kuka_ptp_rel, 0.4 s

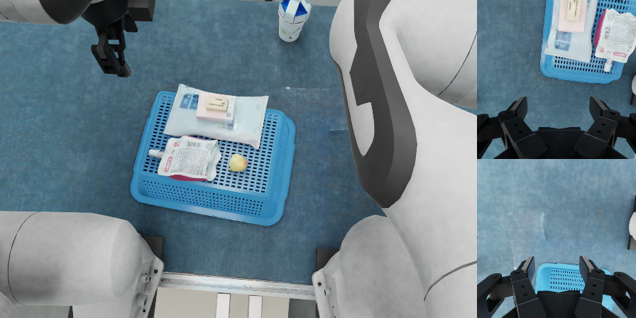R joints -22 -48 27 -163 22 117 31, 303 -223 248, 0 0 -100, -100 -2 0, 56. L joints 3 -37 -9 -154 -7 117 42, 339 210 284, 0 -1 -100, -100 -3 0, 78. Camera 1 2 804, 30 2 -95, 7 -100 0

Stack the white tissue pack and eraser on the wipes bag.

R: GRIP(56.4)
L: PTP_REL {A1 -0.16, A2 -0.15, A3 0.00, A4 -0.04, A5 -0.01, A6 -0.08, A7 -0.14}
L: GRIP(78.3)
